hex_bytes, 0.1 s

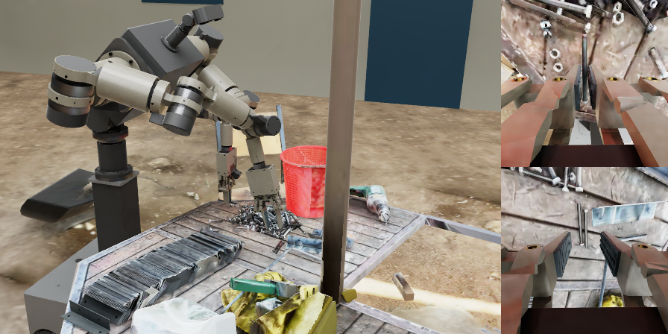R 71 770 1605, 24 97 -10, 89 -26 -38, 33. L -82 808 1886, 0 100 0, -40 0 -92, 7. Camera 852, 0 34 94, 100 0 0

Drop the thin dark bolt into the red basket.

8008008008008008008E58007FE7D7800800800FFF
